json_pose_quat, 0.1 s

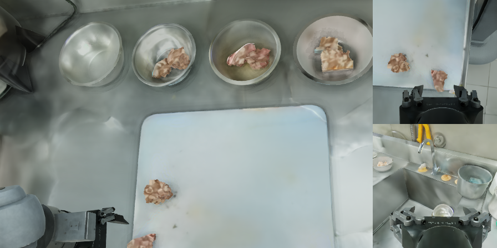R 309 -591 240, 72 38 -57, 48 -88 2, 102. L 188 399 81, 2 -14 -99, -99 -12 0, 67. Camera 153 11 873, 31 33 -89, 10 -95 -31
{"right": {"position": [0.309, -0.591, 0.240], "rotation": [0.105, -0.858, -0.224, -0.450], "gripper": 0.102}, "left": {"position": [0.188, 0.399, 0.081], "rotation": [0.045, 0.748, -0.660, 0.054], "gripper": 0.067}}

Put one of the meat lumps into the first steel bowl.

{"left": {"position": [0.188, 0.398, 0.079], "rotation": [0.046, 0.748, -0.660, 0.053]}}
